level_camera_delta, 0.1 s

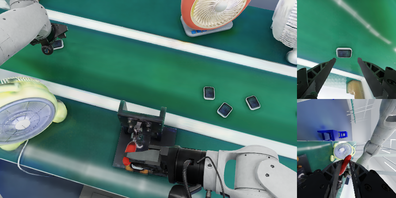R -44 551 92, -95 26 18, -23 -96 16, 21. L -359 785 567, -12 92 38, -96 -1 -29, 67. Camera 823, 0 92 39, 100 0 0

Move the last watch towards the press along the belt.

R499500499500500500499 L503499502501500499501
